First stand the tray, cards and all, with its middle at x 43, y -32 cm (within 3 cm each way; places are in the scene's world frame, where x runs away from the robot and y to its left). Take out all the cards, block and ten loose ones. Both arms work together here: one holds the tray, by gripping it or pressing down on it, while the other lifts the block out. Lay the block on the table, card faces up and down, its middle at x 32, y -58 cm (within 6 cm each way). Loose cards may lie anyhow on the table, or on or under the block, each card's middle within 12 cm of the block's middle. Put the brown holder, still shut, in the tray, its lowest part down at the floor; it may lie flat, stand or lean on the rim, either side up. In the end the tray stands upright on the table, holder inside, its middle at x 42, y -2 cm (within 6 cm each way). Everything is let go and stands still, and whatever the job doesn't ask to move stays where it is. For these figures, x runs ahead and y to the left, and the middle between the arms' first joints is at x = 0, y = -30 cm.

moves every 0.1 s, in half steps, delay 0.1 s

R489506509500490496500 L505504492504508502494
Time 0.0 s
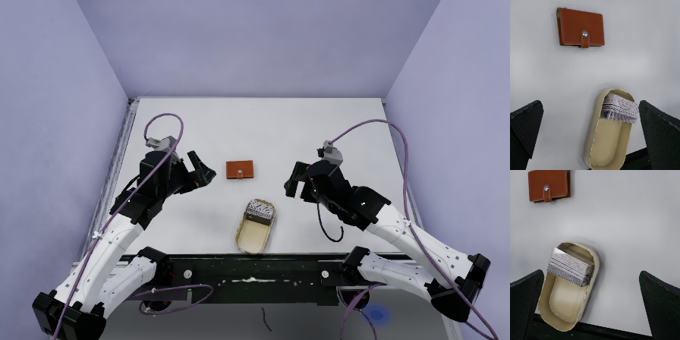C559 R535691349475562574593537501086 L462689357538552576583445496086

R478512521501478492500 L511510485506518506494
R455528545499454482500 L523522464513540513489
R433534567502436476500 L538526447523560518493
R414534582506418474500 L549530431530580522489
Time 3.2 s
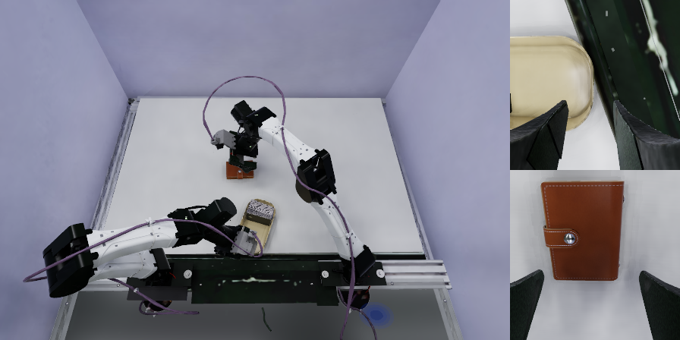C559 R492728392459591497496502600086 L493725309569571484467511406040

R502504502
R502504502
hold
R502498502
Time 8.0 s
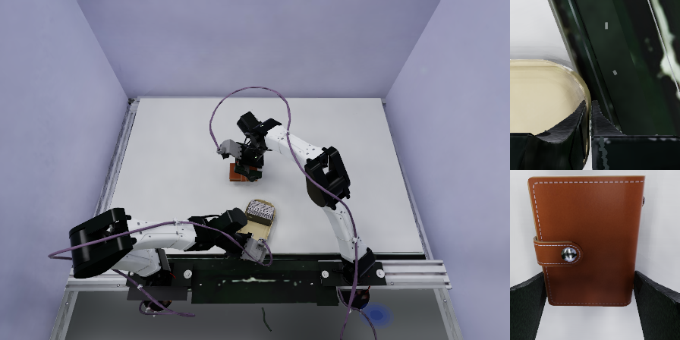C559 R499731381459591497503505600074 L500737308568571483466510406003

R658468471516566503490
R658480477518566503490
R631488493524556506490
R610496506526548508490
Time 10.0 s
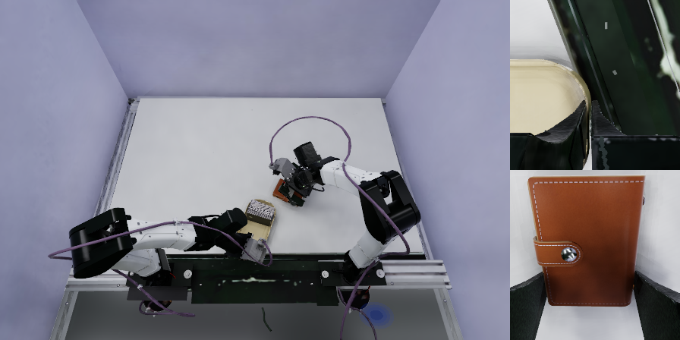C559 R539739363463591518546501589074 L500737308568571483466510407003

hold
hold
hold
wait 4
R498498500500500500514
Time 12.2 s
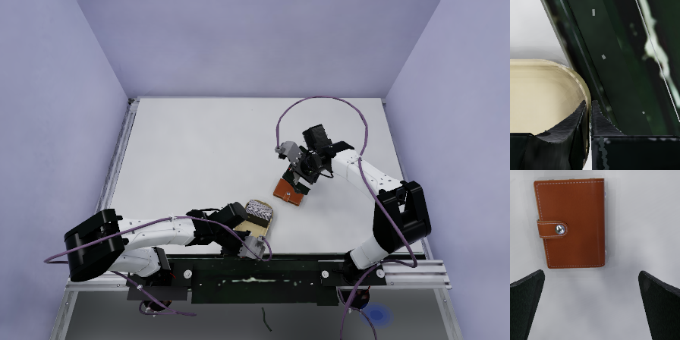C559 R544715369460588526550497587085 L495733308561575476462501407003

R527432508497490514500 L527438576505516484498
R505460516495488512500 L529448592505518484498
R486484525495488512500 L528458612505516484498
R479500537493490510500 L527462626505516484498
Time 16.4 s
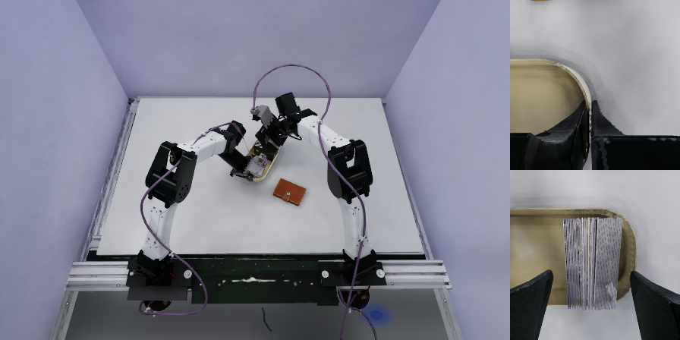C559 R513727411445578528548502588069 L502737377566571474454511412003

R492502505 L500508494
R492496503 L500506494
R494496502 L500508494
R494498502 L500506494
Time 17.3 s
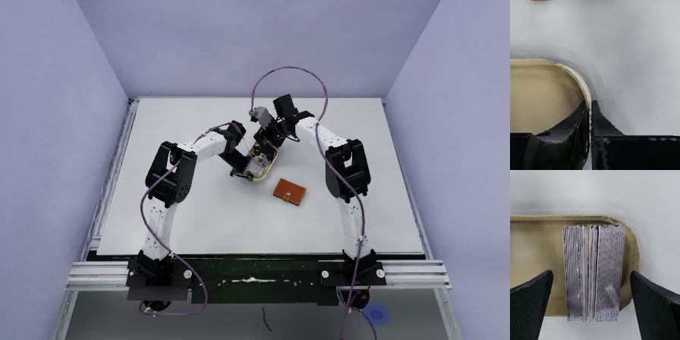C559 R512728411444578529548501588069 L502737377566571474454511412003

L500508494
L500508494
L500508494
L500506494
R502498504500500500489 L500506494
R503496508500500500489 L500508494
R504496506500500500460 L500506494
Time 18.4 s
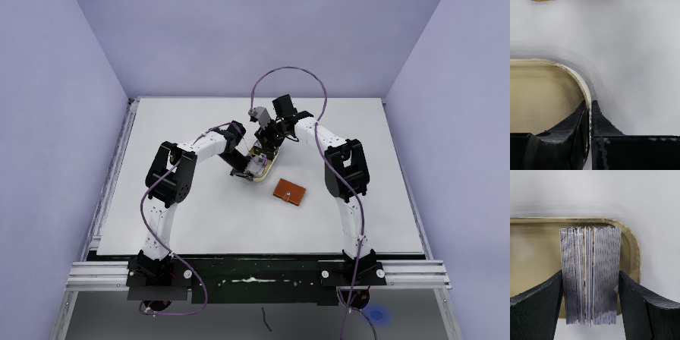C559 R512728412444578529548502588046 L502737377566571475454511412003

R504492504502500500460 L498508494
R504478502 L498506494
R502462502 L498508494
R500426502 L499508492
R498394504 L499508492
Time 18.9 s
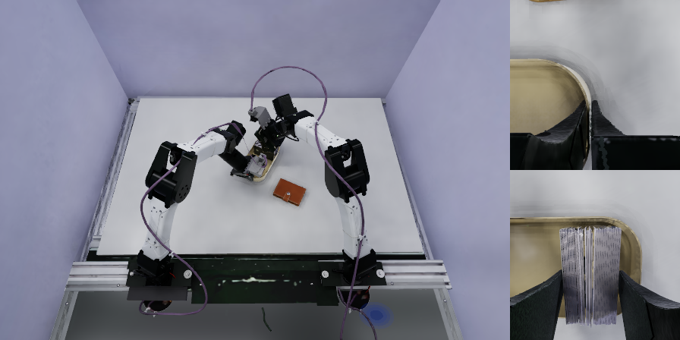C559 R512727411445579528548502588047 L502737377567570475454512412003

R500380500 L497508492
R507384492502502506490 L495508492496500504498
R532408472492514524490 L495508492496500504498
R553416458487528543490 L495508492496500504498
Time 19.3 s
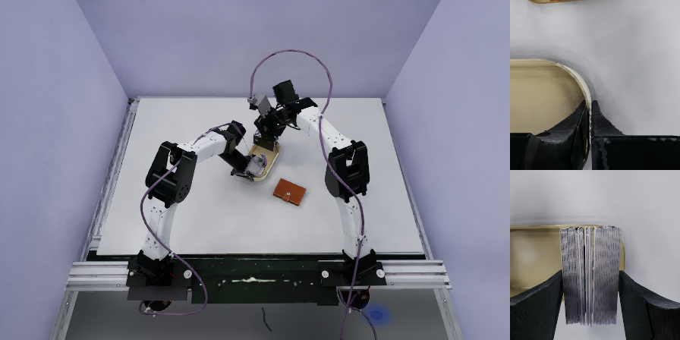C559 R511715413444577530548501587047 L502737377567570475454512412003

R578410449485544569490 L495508492496500504498
R587384460492556588490 L495506492496500504498
R585380466497560594490 L495508492496500504498
R577392465499558592490 L497506492
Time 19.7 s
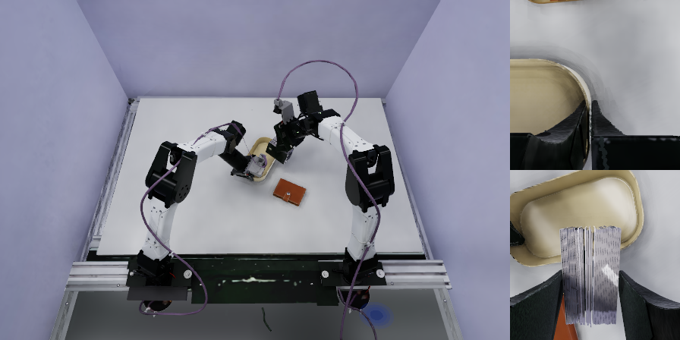C559 R530714401437569535569530566047 L502737377567570475454512412003

R573414455496552588490 L495506492
R574432445492550586490 L496506494
R580438442492550584490 L496506494
R585438440492550582490 L496506496
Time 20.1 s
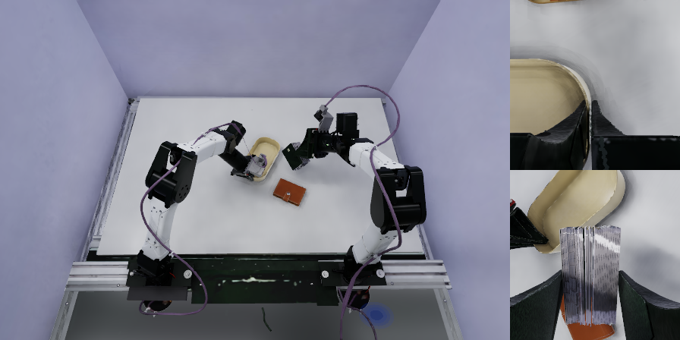C559 R544714393431553549572557539047 L502737377567570475454512412003

R587436440494548580490 L496506496
R587440438496546578490 L496506496
R591446438503544568490 L496506496
R593454437510542559490 L496506496
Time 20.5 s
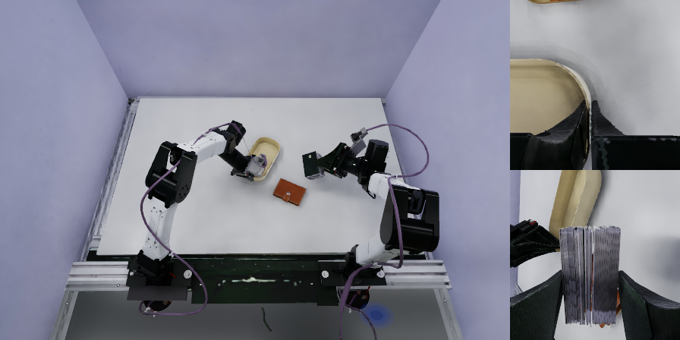C559 R563715381438537569553585503047 L502737377567570475454512412003

R584472450517534541490 L496506496
R573492463524524526490 L496506496
R540524477519510515490 L496506496
R515558483511500513490 L496506496
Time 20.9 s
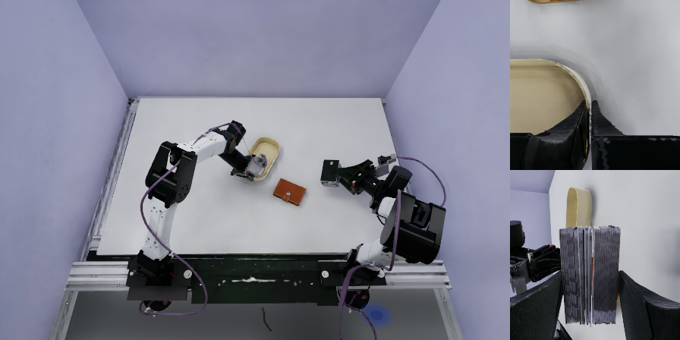C559 R576718375449528582538592492047 L502737377567570475454512412003

R493566483503494512490 L498506496
R487558481503492510490 L498504496
R489524485510492507490 L496506496
R493510489510494503490 L496504496
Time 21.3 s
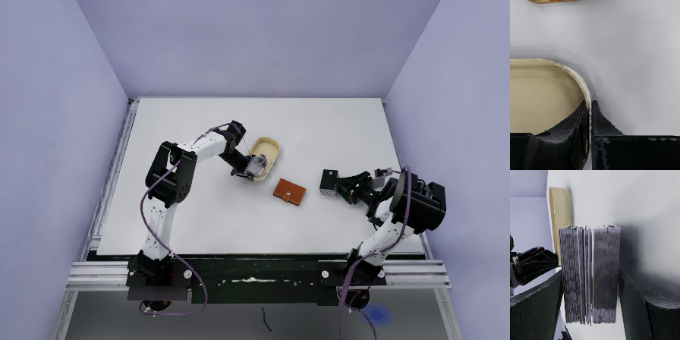C559 R577731373448528581531594487047 L502737377567570475454512412003

R493506487 L496506496
R495506486 L496506496
R495504486 L498506496
R495504486 L496506496
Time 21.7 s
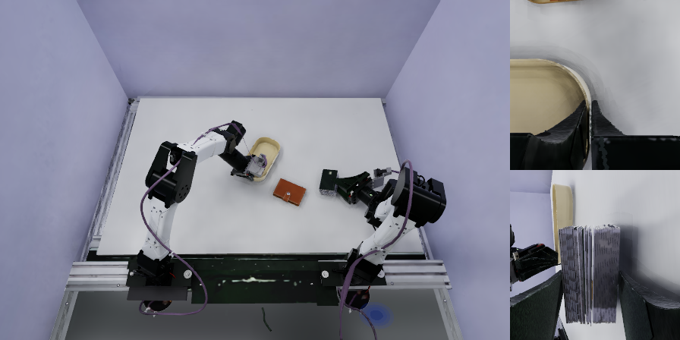C559 R576732373446525581531595491046 L502737377567570475454512412003

R495504486 L496504496
R495504486 L496504496
R495504486 L496504496
R497504490 L496504496
R497504492 L496506496
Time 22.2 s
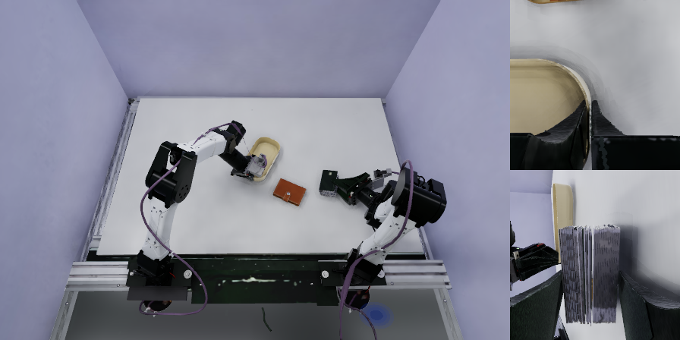C559 R576732372447525581530595491046 L502737377567570475454512412003

R496504494 L498504496
R496504496 L498506496
R496504496 L496506496
R496504496 L496506496
R496504496 L498504496
R496504496 L498506496
R498504498 L496504496
R498504498 L496504496
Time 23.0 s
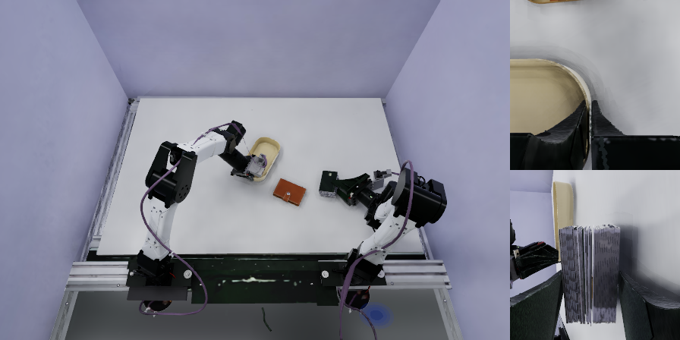C559 R576732372446525581530595491046 L502737377567570475454512412003

R498504498 L498504496
R498504498 L496504496
R498504498 L496506496
L496506496
L496506496
L496504496
L498504496
L498504496
R518502499498506500514 L496504496
R536502501498514500512 L496504496
R562502498498522500511 L496504496
R584502502498532498500 L496506496
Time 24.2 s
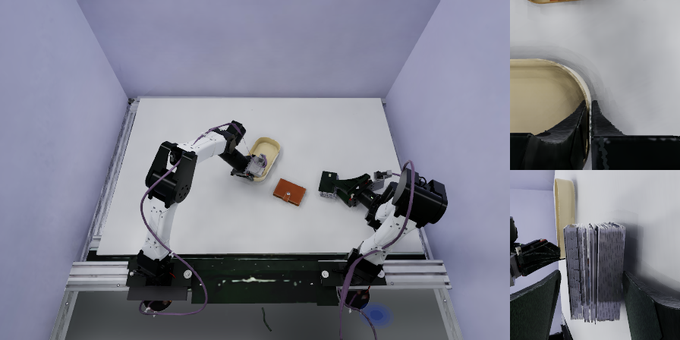C559 R577731370446524581528596491055 L502737377567570475454512412003

R598502501500538496500 L496504496
R602502501500540494500 L496504496
R582496504501532490500 L496504496
R562492508501524490500 L498504496
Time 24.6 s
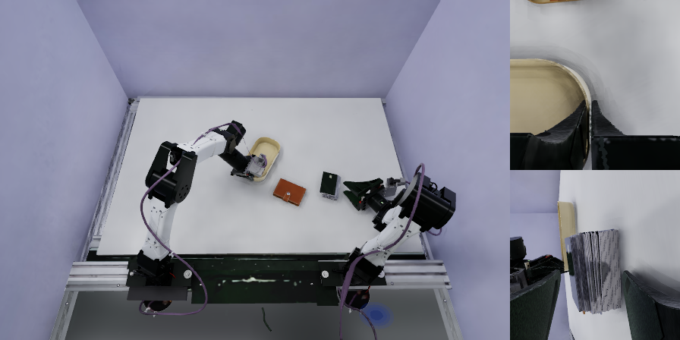C559 R588731369456523587524596486055 L502737377567570475454512412003

R539476513497516480500 L498506496
R531458514494512470500 L496504496
R521418516486506449500 L496506496
R509382519481500432500 L496506496
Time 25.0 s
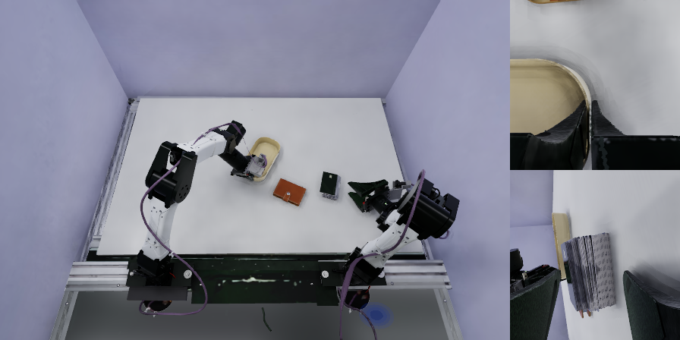C559 R591730368463530588527594480056 L502737377567570475454512412003

R491378519479486424509 L496506496
R473402506477478426509 L496504496
R455462487474464438513 L496506496
R444494476478454444507 L496504496
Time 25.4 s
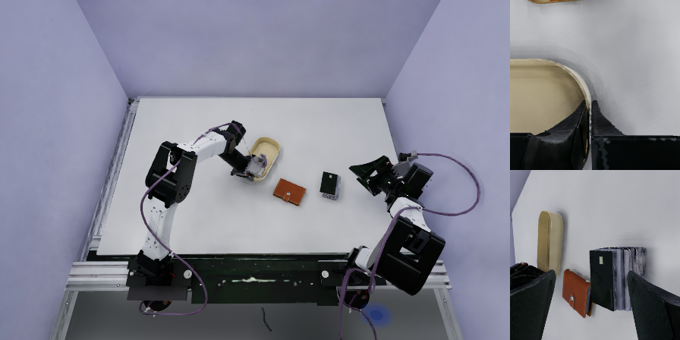C559 R588711372468544583561577483066 L502737377567570475454512412003

R435492479490442443511 L496504496
R436476491504434442507 L496504496
R438464504512430443512 L496504496
R441462508516428443508 L496506496
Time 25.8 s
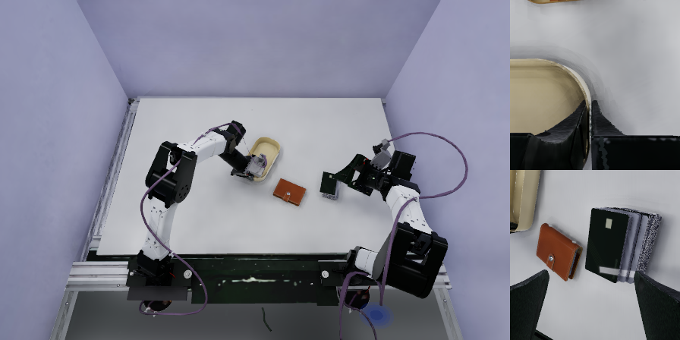C559 R575713367456562565580560498078 L502737377567570475454512412003

R439468510518428445506 L496506496
R437470510518428445500 L496506496
R431482509518428447500 L498504496
R427492513520430447500 L498504496
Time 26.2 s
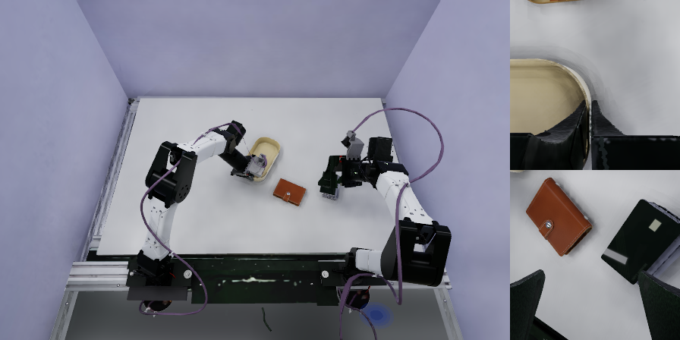C559 R563713364448572545585540534085 L502737377567570475454512412003

R425500515520430449500 L496506496
R424504519522432451500 L496506496
R424502525523432454500 L496504496
R422502528523434454500 L496504496
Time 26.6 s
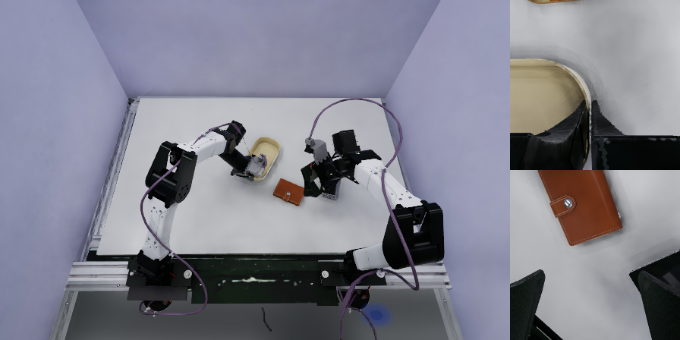C559 R549718360451584523570522568085 L502737377567570475454512412003

R436514531525446464500 L496504496
R449528534524460472500 L498504496
R473528536523480484500 L496506496
R485524545523494494500 L496504496
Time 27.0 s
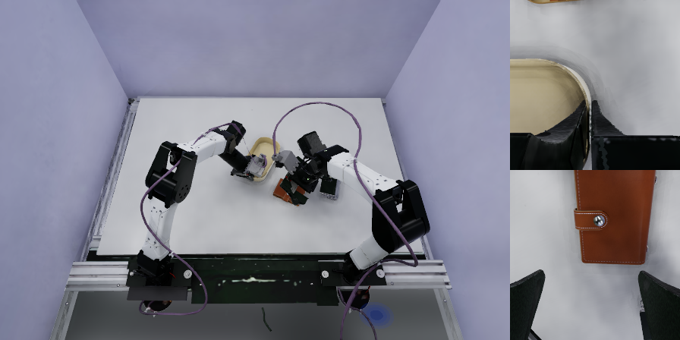C559 R539726358462592510547510588085 L502737377567570475454512412003

R489506545522502502500 L496506496
R487492545522504506500 L498504496
R485480545522504506500 L498504496
R483476543522504508500 L496506496
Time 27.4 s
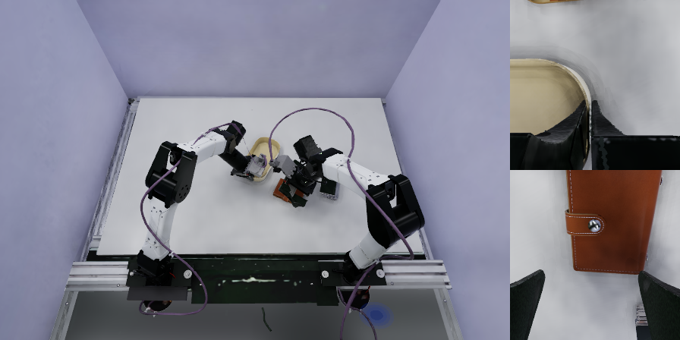C559 R540730359466593510545507589085 L502737377567570475454512412003

R485478539520506505500 L496506496
R485478539520506507500 L498506496
R485478535518506505500 L496504496
R488480527514504505500 L496504496
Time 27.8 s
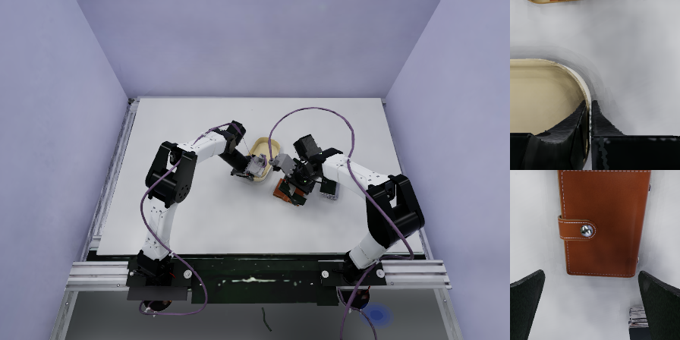C559 R539730361465593513545504589085 L502737377567570475454512412003

R491480517510504505500 L496506496
R491482511506502504500 L498506496
R494484506 L496504496
R494486504 L496506496
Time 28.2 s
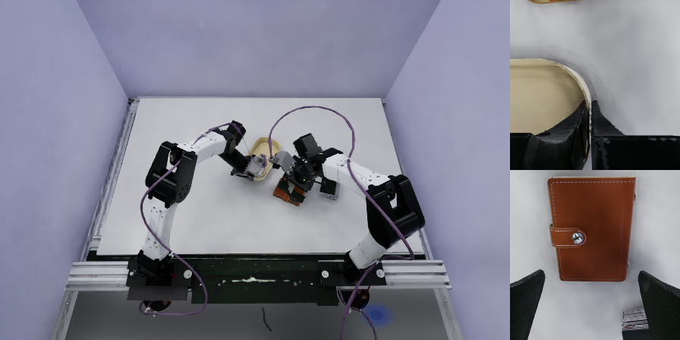C559 R539730363465592517546502589085 L502737377567570475454512412003

R496488504 L496504496
R496492504 L496504496
R498494502 L498504496
L496506496
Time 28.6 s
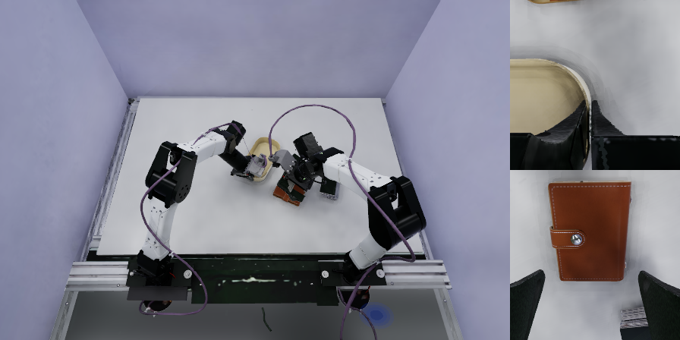C559 R538728364464591519547500589085 L502737377567570475454512412003

L496506496
R500502496 L496504496
R500502496 L496504496
R500502496 L496504496
R500502496 L498504496
R500502496 L496504496
R500502496 L496506496
L496504496
L496504496
L496504496
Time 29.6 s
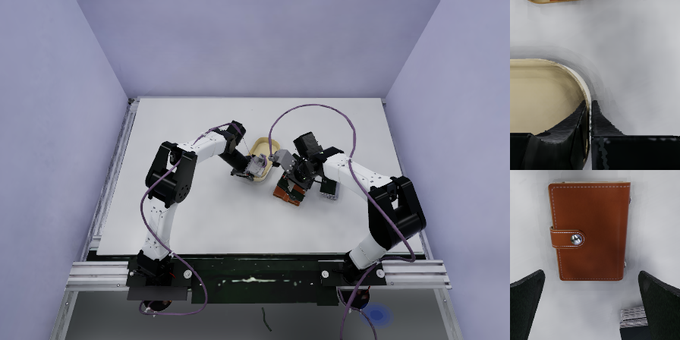C559 R538728364464591518546501589085 L502737377567570475454512412003

L496506496
R500510498503498508500 L496504496
R500520496507498517500 L498504496
R500540496509498519500 L496504496
R502556496509498517500 L496504496
R501558508509498511500 L496504496
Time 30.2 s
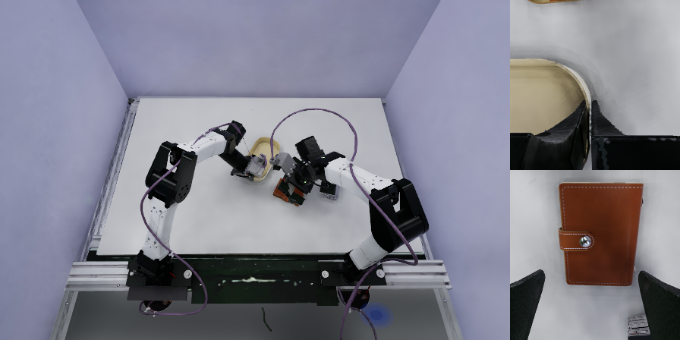C559 R537731361459589518545503589085 L502737377567570475454512412003

R499558514509500509500 L496504496
R499544516508500505500 L498504496
R503538510 L496506496
R506534504 L498504496
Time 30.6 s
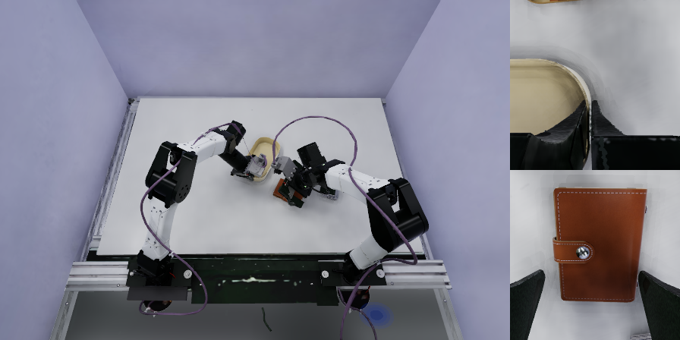C559 R536735363455586522545500590085 L502737377567570475454512412003

R510532499 L496506496
R510530497 L496504496
R510530495 L496504496
R511528493 L496504496
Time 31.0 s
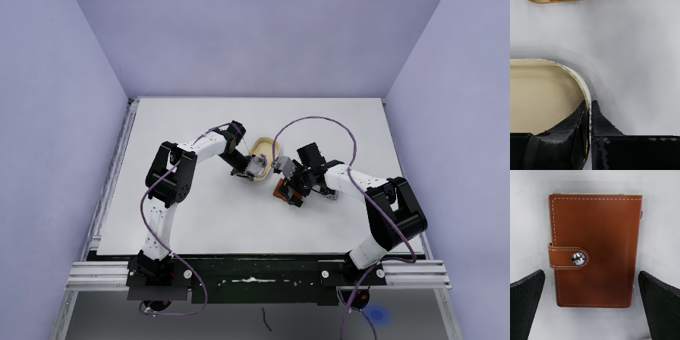C559 R536737363455586522545500590085 L502737377567570475454512412003

R508516497 L496506496
R504506500 L496506496
L496504496
L496504496
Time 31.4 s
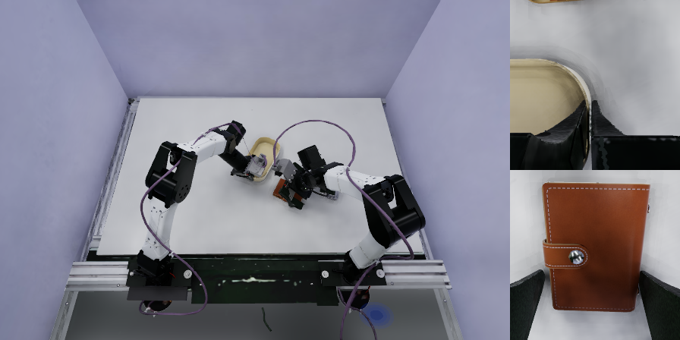C559 R537739363455587522545501589085 L502737377567570475454512412003

L496504496
L498504496
R500498500500500502460 L498506496
R500498500500500502460 L496506496
R500500498500500500460 L496504496
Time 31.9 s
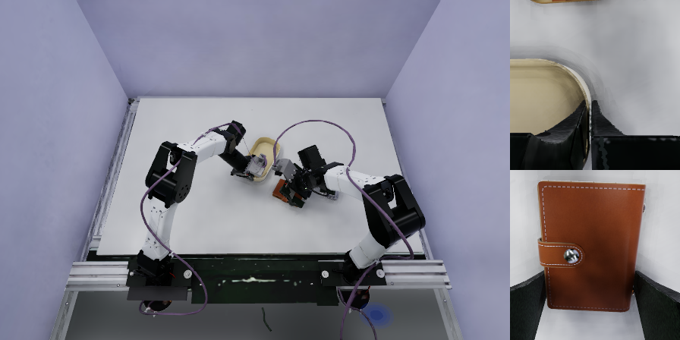C559 R538739363455587522545501589074 L502737377567570475454512412003

R498500498500500500460 L498504496
R498500498500500500460 L496504496
R498500498500500500460 L496504496
R498482498 L496504496
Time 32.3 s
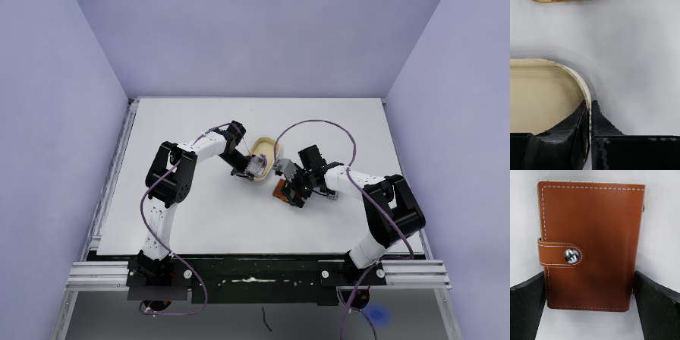C559 R538739363455587522545501589074 L502737377567570475454512412003

R498464500 L498506496
R498424500 L496504496
R498382500 L496504496
R490362527507500509490 L496504496
R484360549513500515490 L496504496
R471398594516500529490 L496504496
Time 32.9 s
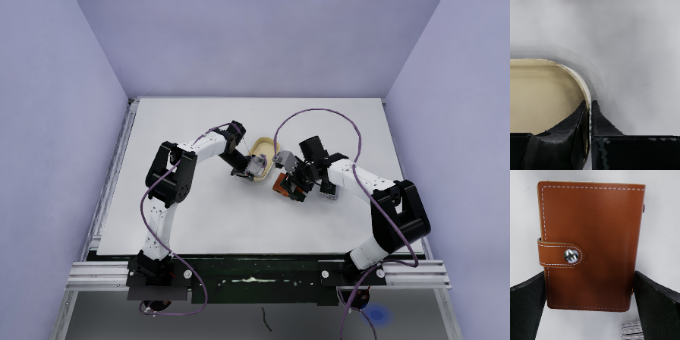C559 R536726366454586523545501589074 L502737377567570475454512412003

R461428629521500542490 L496506496
R448456661523506546490 L496504496
R439468676525510546490 L496506496
R410468658525506540490 L496504496
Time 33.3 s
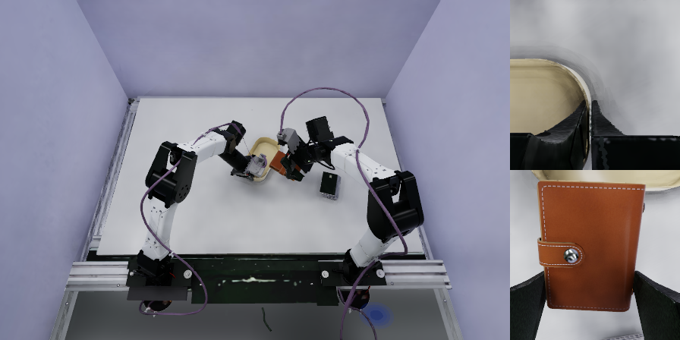C559 R533720383442576529548502588074 L502737377567570475454512412003

R386460640526504534490 L498504496
R372462613526498528490 L496506496
R363468590524494524490 L496504496
R393486560521494520490 L496506496
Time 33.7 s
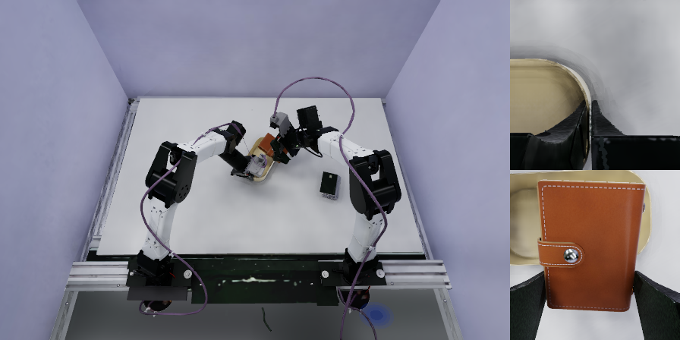C559 R518722403434565536549502587074 L502737377567570475454512412003

R431500541517496515490 L498504496
R470510528513500511490 L498504496
R488518523511502509490 L496504496
R497538510506502506490 L496506496
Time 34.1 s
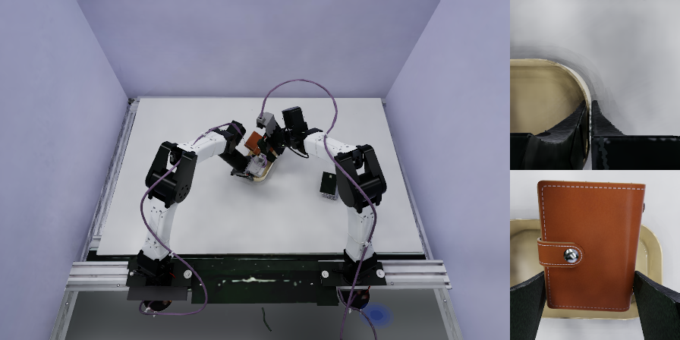C559 R510726406430561537546499589074 L502737377567570475454512412003

R504554500502502504490 L496504496
R506546500500502504490 L496504496
R506532504500502504490 L496504496
R501506512504502504490 L496506496
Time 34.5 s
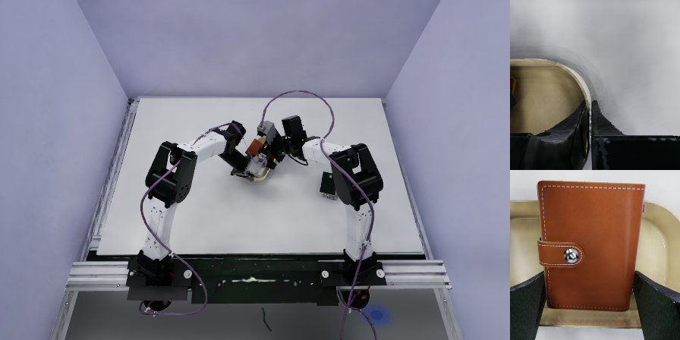C559 R511734403430563535546502589074 L502737377567570475454512412003

R501504512 L496506496
R501504510 L496506496
R501504510 L496504496
R501504510 L496504496
R501504510 L496504496
